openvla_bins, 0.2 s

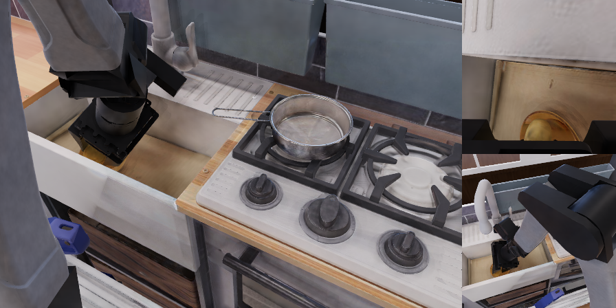R -212 0 618, -33 22 92, 79 60 14, 36. Camera 351, -3 -71 -70

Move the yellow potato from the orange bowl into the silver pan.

128 129 128 128 128 128 93
